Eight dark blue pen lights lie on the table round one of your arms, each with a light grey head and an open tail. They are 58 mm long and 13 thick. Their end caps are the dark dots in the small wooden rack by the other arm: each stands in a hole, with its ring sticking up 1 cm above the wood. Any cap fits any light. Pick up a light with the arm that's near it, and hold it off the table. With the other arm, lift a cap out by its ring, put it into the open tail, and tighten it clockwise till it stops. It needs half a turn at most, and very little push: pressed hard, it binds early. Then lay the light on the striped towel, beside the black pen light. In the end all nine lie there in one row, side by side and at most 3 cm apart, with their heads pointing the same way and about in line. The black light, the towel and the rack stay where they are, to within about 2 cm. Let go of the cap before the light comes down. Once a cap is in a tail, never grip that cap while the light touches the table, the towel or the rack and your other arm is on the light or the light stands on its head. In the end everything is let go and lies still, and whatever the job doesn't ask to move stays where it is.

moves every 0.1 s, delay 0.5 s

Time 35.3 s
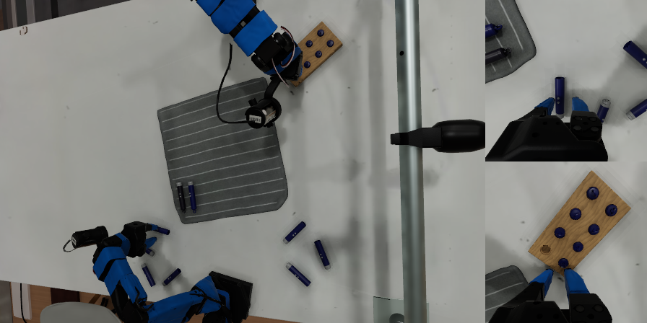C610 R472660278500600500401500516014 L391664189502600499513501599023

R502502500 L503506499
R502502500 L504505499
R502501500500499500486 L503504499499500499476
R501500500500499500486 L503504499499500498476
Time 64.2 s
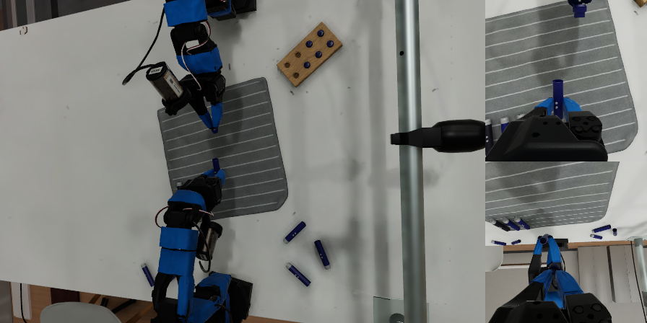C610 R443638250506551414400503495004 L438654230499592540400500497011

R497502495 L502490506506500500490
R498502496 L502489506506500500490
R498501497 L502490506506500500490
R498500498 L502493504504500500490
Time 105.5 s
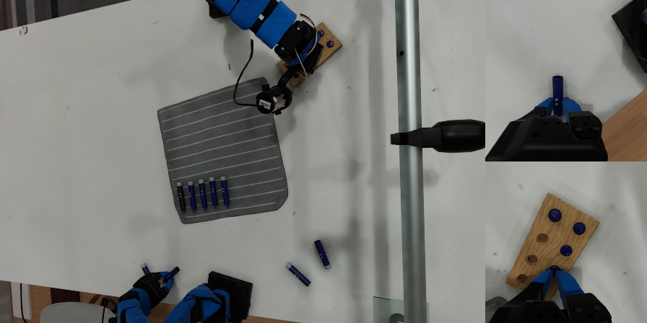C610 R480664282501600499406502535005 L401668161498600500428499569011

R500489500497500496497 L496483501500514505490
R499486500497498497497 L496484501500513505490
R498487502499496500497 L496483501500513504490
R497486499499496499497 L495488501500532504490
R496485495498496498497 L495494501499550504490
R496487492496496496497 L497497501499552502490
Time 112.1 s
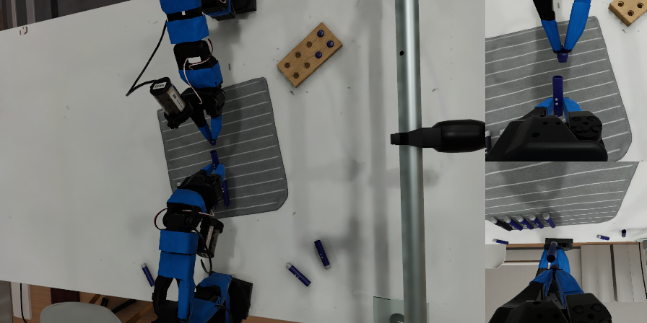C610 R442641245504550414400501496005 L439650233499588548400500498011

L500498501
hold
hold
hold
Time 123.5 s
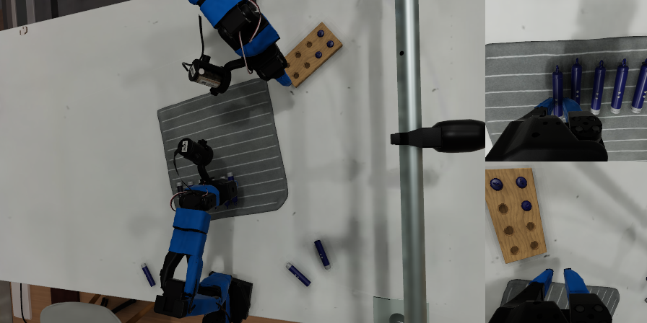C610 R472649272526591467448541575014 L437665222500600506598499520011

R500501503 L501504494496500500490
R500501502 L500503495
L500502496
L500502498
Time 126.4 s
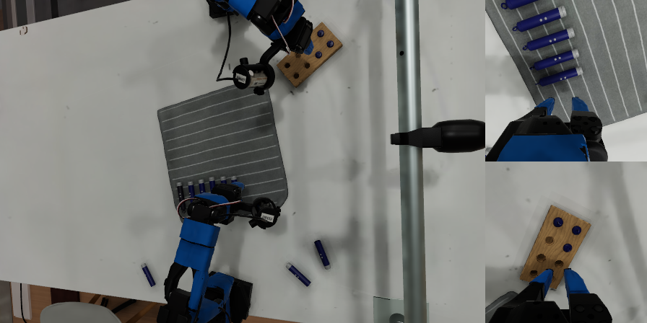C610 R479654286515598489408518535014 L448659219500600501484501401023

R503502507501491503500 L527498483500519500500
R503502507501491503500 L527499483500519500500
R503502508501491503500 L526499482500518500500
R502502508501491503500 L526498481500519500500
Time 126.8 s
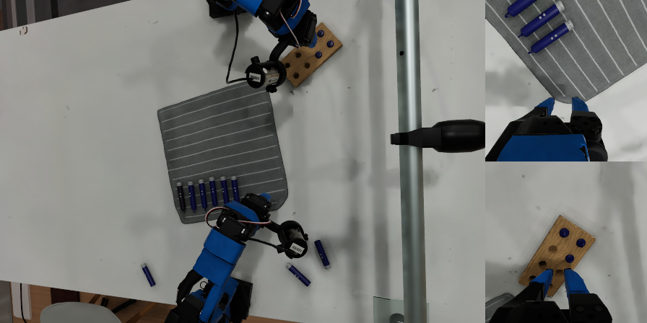C610 R480655290511599493404513523014 L462658214500600501459501409023

R502502507501491503500 L524498478500519500500
R502502507501492503500 L522498477500518500500
R502501504501495501500 L512499486500511500500
R502502502500496501500 L509500488500509500500
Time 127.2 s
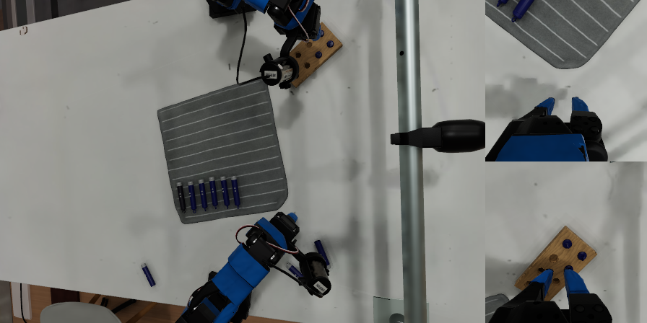C610 R481656293507600496401508510014 L474658207500600500436500423023

R502503503501495501500 L510500485500511500500
R503503503501495502500 L510500484500511500500
R503501501500497501500 L506500490500507500500
R503502500 L504504495500505500500
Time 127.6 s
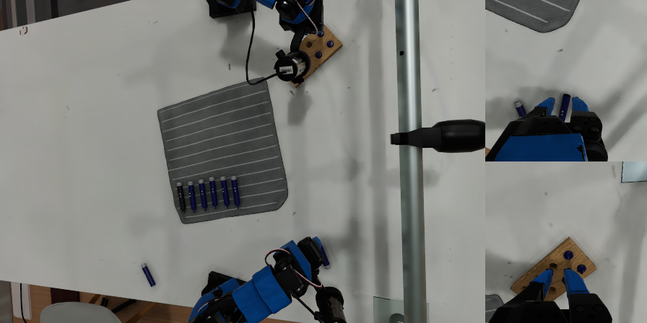C610 R482657296503600499400503498014 L483657198499600500419499441023

R503502500499499499500 L503508498500503499500
R503502499 L502508498500503499500
R504502499 L501507498
R503502499499500498500 L501507498500502499500
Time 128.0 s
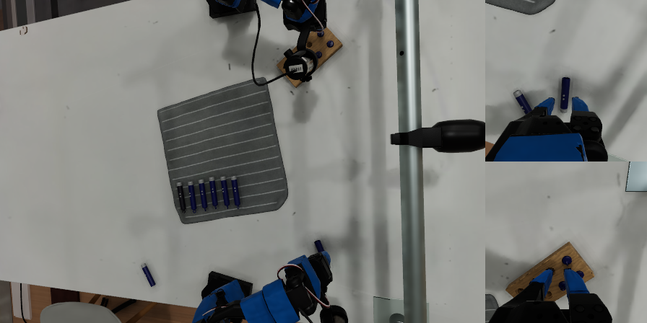C610 R482658297501600500400501492014 L487657192499600500412499452023

R504501499499500497500 L502507498
R505502499499500497500 L502507498500503500500
R504501499 L501505499
R502501499
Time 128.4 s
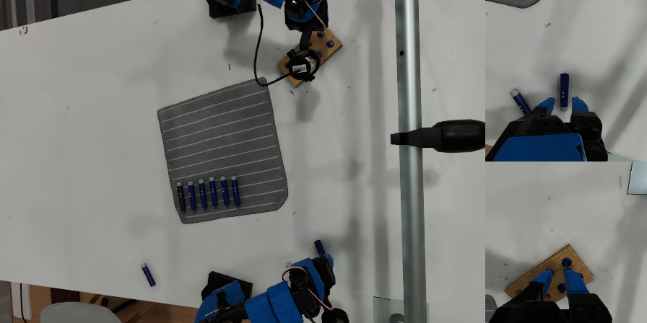C610 R482659298499600500400499491014 L488659191499600500411499455023

R502500499
R502500499
R502500499
R502500499
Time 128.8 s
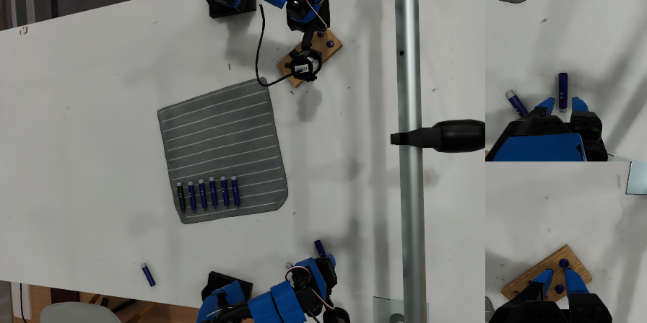C610 R483660298500600500401500490014 L489662190499600500410499457023

hold
hold
hold
R502504500 L500504500
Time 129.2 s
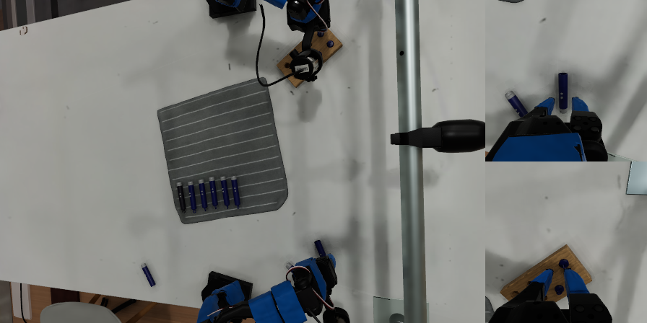C610 R483660298500600500401500490014 L489663190499600500409499458023

R503508500500498500500 L501509500501500499500
R502508501 L500511500
R503506501 L499509500
R503505501 L499507500
R502505500500499500500 L499506499
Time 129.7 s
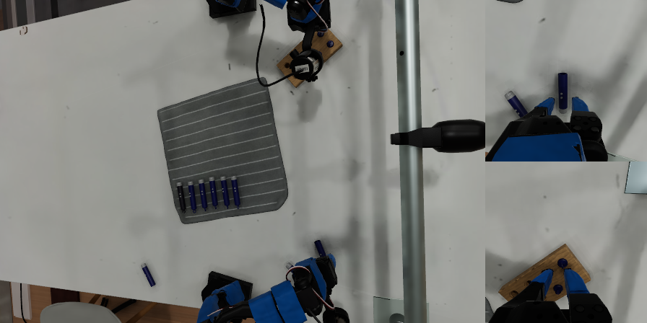C610 R484660297501600500401501490014 L489663190500600500409500458023

R502503500 L499504499
R502501500 L499503500
R501500500500499500486 L499502500500500501476
R501500500500499500486 L499502499500500501476
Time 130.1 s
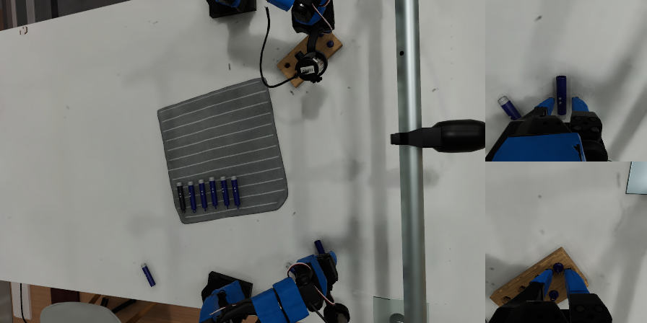C610 R485663298501600500401501489014 L489667190501600501409501458023

R501500500500499500494 L499502499499500501487
L499501500499500501489
L499501500500499501489
L499501499500500501489
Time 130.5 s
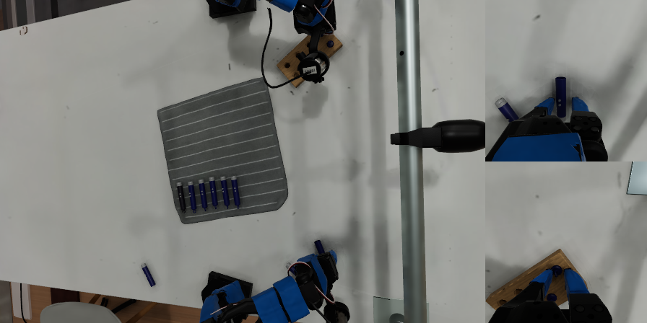C610 R485664298501600500401501488010 L489668190502600501409502458018

R500497500500500499497 L499487501500503499490
R500495500499500498497 L499474503501506497490
R500492500498500496497 L499472512503507495490
R499490501498500496497 L496478519504507494490
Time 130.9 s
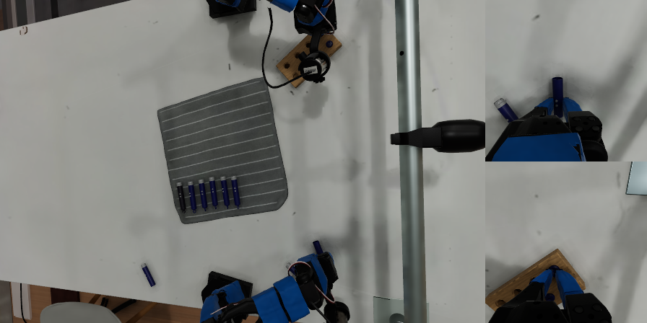C610 R485664298501600500401501488005 L489668190502600501409502459011

R499479496497497494497 L493486527505504493490
R496471491497495495497 L491492530506504493490
R494476479494498491497 L487495529506503495490
R492484467490503487497 L486494526506503496490
R493491476492504491497 L491494518504501497490
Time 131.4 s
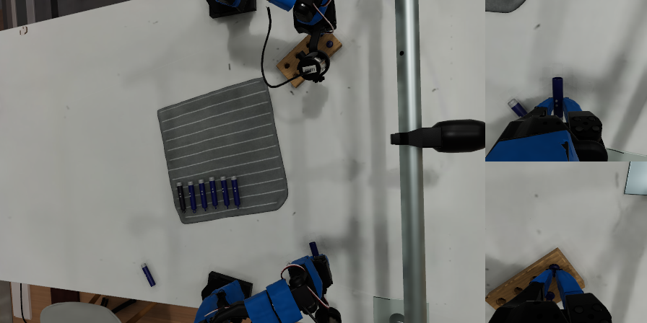C610 R486663298503600499401503488005 L487662192502600501405502469011

R490492478492504492497 L490494518505501497490
R486489472488504491497 L486493522507503497490
R488491477491504493497 L488494517505501498490
R486492479490504495497 L488495516505502498490
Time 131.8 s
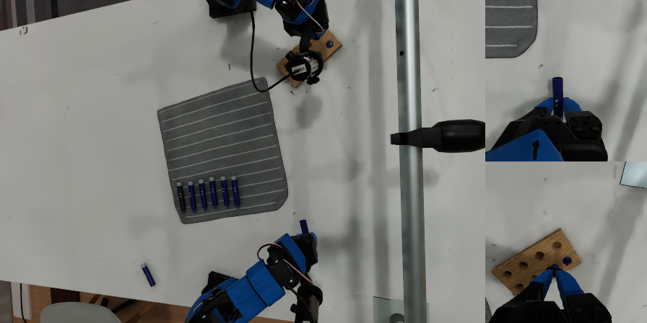C610 R485655292514599492403512480005 L482660202507599507403509476011

R482490474486504494497 L483494521507503498490
R485491480490505496497 L487494516505500498490
R483492482490504497497 L486494514505501499490
R478489477485505497497 L479493519507503500490
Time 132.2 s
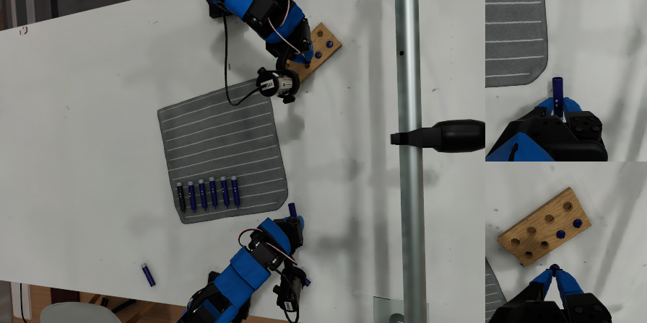C610 R481651282525595479404522482005 L476659209509599511403511480011

R483492483490505498497 L485494515506501499490
R482492485490504499497 L485494513506502500490
R475490480485505500497 L477493516508503501490
R481493486489505500497 L484493512506500500490
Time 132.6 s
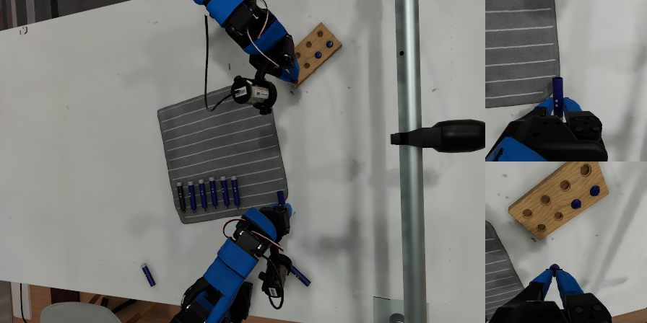C610 R476649273530589465405525482005 L470659215509598516402512484011

R481493488490505501497 L484494511505501501490
R474490483485506503497 L475494515507503502490
R467488482483508504497 L469493516508502503490
R466489485484508505497 L470493513508503504490
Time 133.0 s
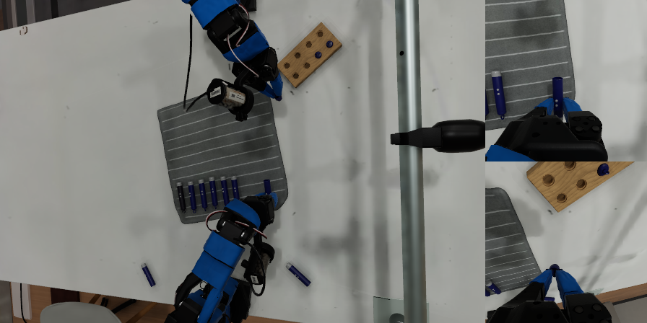C610 R469646265530580449405524482005 L462658221508597521401511490011

R466489487485508506497 L470491513509502504490
R468490490487508507497 L473491511509502504490
R480494494491505504497 L483492507506501503490
R485498493494504503497 L493489508507499501490
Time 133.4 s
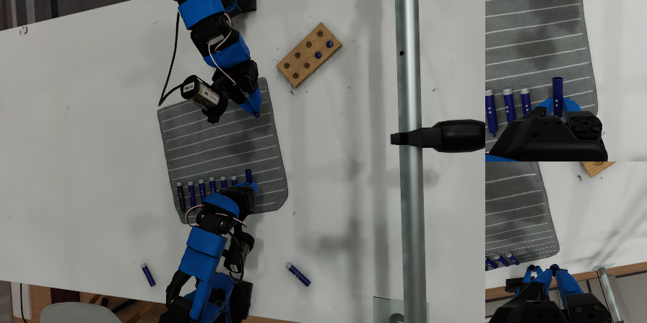C610 R460642258524570433403518484005 L453658225505596526400507494011

R484499490494504504497 L497486510509500500490
R484500490495505503497 L497485510509500500490
R488502492497504503497 L497486510509499500490
R491501495498502502497 L497488509508499500490
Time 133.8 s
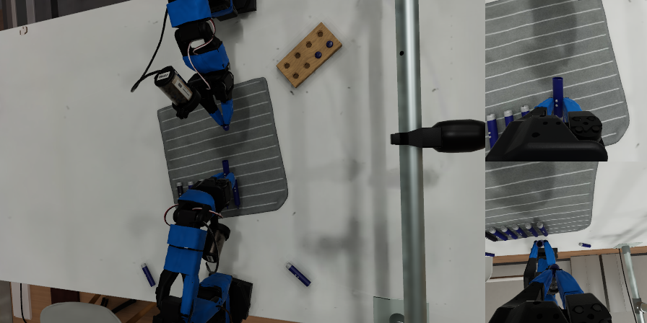C610 R448639252512557419401507491005 L442656228501594534400501499011

R495501496 L497488508507500500490
R497500496 L498486508508500500490
R497501496 L498485509508499500490
R497500496 L499486509508499500490
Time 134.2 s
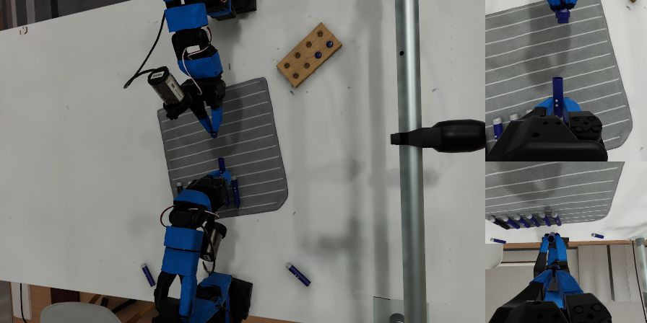C610 R443639249505551414400502495005 L441654230500592539400501499011

R497500496 L499486508508499500490
R497500496 L498488506507499500490
R498499498 L498490505505499500490
R498499500 L498492504504499500490
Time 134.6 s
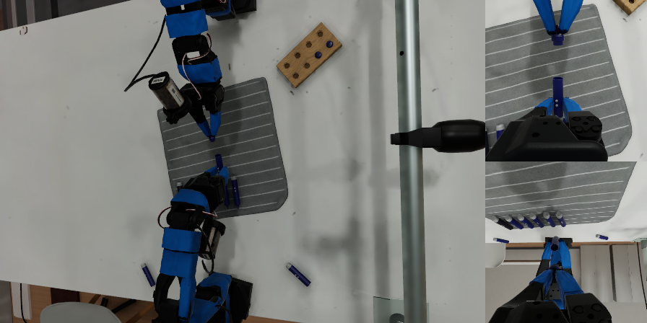C610 R442640247504550414400501496005 L440652232500590544400500499011

R498498500 L498492504504499500490
R498498499 L498493503504499500490
R498498499 L498493503504499500490
R498498500 L499494503
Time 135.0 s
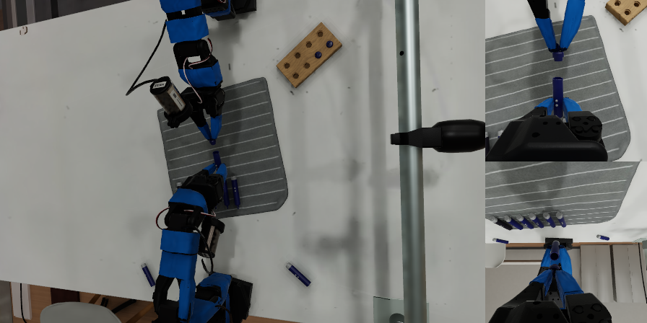C610 R442641246504550414400501496005 L440650233500588548400500499011

L499497501
L499498501
hold
hold
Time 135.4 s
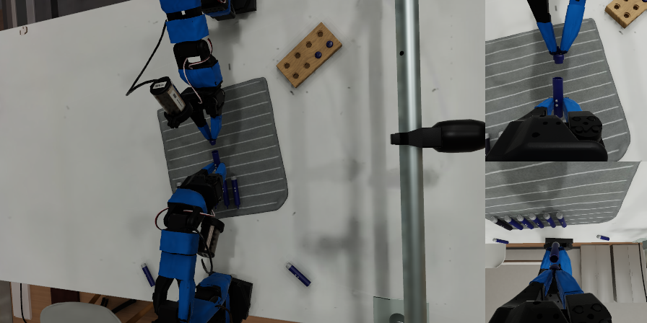C610 R441641246504550414400501496005 L440649234500587550400500499011

hold
R500502497
R499503494
R499504494
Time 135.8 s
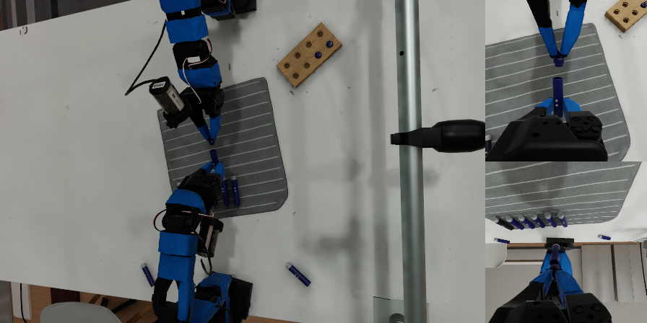C610 R441641246503550414400501497005 L440648234500586551400500499011

R500504496
R500503497
R500503497500500500497
R500504497
R500504497
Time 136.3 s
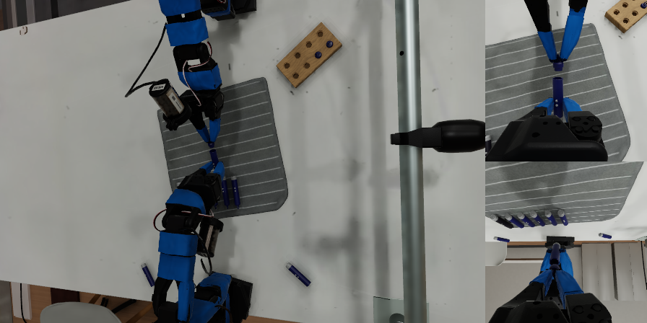C610 R441641244503549413400500497005 L440648234500586551400500499011

R500503496
R501503496
R501502498
L500498501
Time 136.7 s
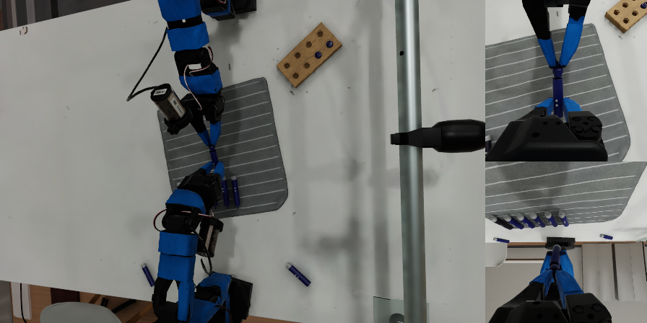C610 R441642243503549413400500497005 L440648234500586551400500499011

R500500498500504493497 L500498501
R500499498500508485497
R500498498500510482497
R501498498500510483497
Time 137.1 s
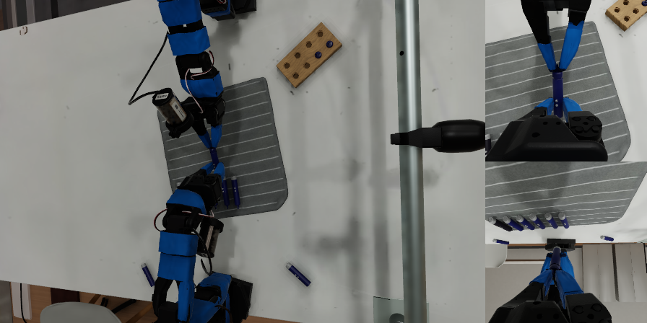C610 R441643242503550413400500497005 L440648234500586550400500499011

R500498498500510483497
R500498498500510483497
R500498498500509483497
R499498498500510483497
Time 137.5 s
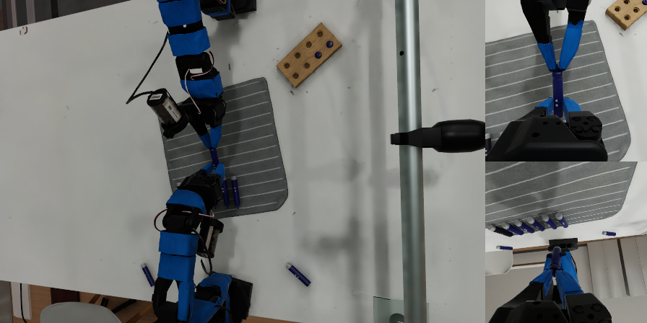C610 R441643241503550413401513505005 L440649234500587550400500499011

R500498498500510483497
R499498498500510483497
R499498498500510483497
R499498498500510483497
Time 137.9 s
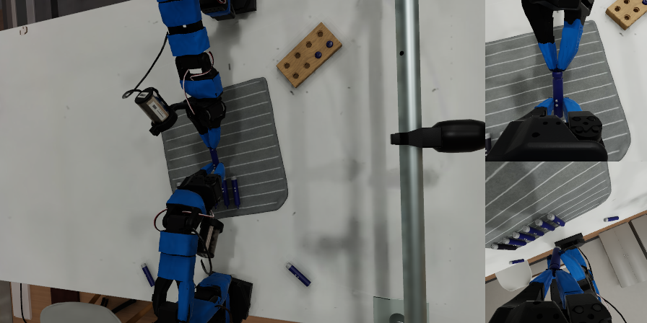C610 R440642241502549413409537519004 L440649234500587550400500499011

R499498498500510483497
R499497498500510483497
R499498498500510483497
R498498498499510483497
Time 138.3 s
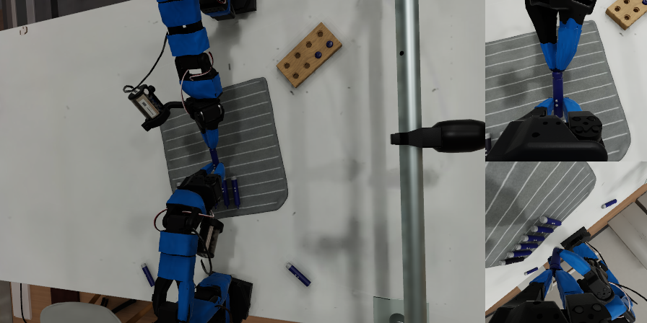C610 R440641240502549413425559531004 L440649234500587550400500499011

R498498498499510483497
R498499499500510483497
R498500499500510483497
R498500499500510483497
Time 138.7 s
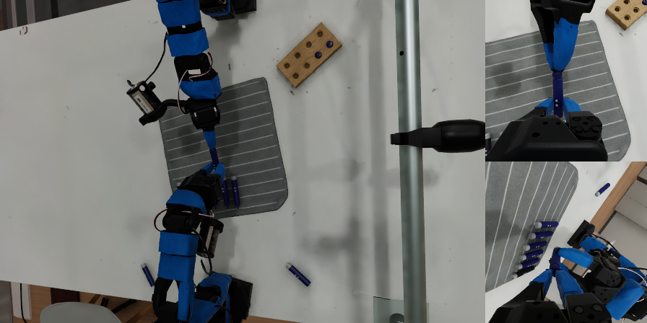C610 R439640240502549413448575541004 L440649234500587550400500499011

R498500499500510483497
R498500499500510483497
R498500499500510483497
R498500499500510483497
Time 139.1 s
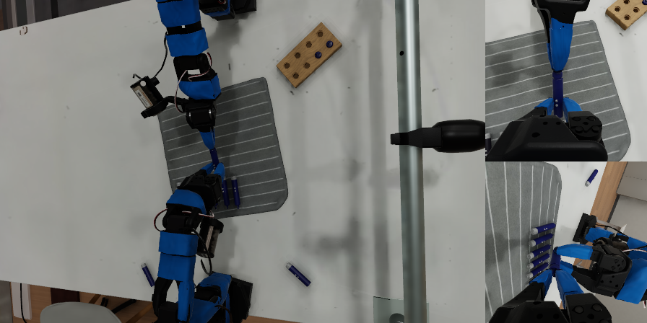C610 R438640240501549413475584547004 L440649234500587550400500499011

R498500499500510483497
R498501500500510483497
R498501500500510483497
R498501500500510483497
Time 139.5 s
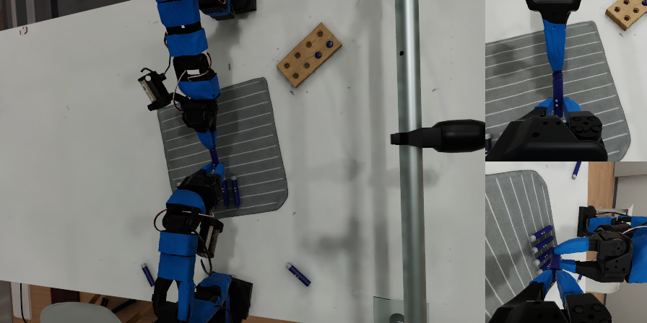C610 R437640240501549413504587549004 L440648234500586550400500499011

R498501500500510483497
R498501500500510483497
R498502500500510482497
R498502501500510482497
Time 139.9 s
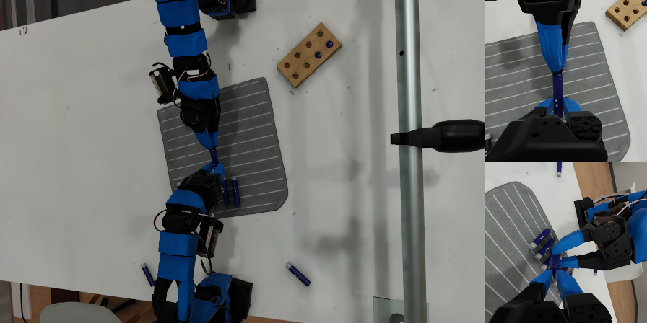C610 R436640239500549413533582546004 L440648234500586551400500499011

R498502501500510483497
R499502501499510483497
R499502501499510483497
R499502501500510483497
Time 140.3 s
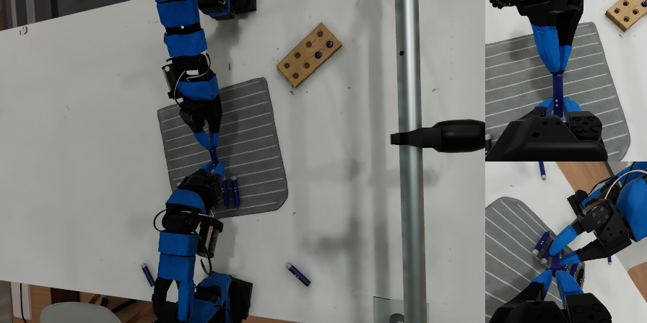C610 R435640240500549413559570540004 L440648234500586551400500499011

R499502501500510483497
R499502501499510483497
R499502501499510483497
R499502501499510483497
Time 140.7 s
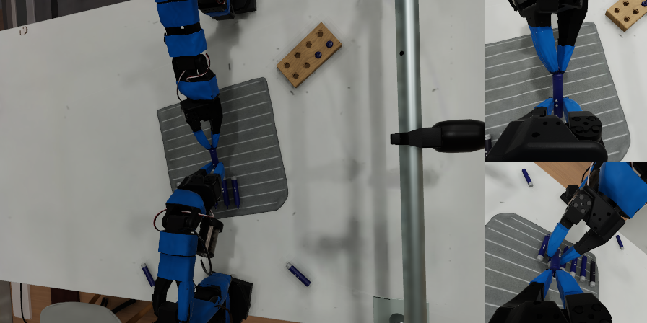C610 R435641240500549413580552529004 L440648234500586551400500499011

R500502501499510482497
R500502501499510482497
R500503501499510483497
R500502501499510483497
